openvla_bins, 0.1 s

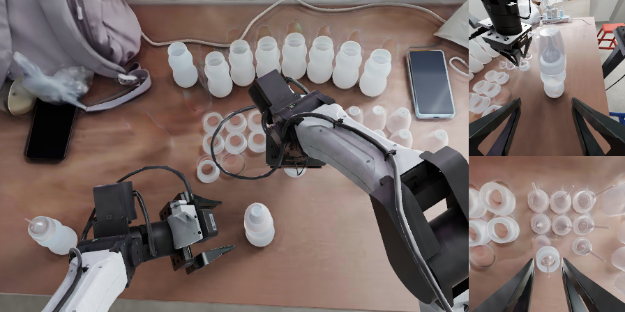R 113 -1 870, 11 18 98, 99 0 -11, 42. L -24 119 787, 87 -12 48, 30 90 -31, 76. Camera 839, -10 -41 -91

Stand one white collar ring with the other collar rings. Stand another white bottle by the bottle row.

128 128 128 128 128 128 146 133 128 131 129 137 126 201
